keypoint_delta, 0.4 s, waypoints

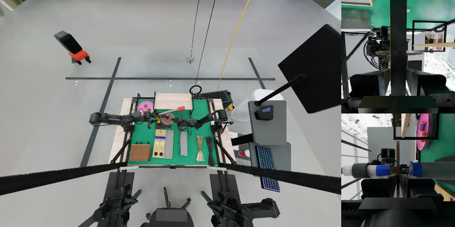R 15 861 321, -96 1 26, 1 100 0, 5. L -124 833 322, 98 19 9, -9 0 100, 25. Camera 1024, 0 91 41, 100 0 0

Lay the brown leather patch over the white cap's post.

R499506500500503496500493496 L500500500501499487499499513
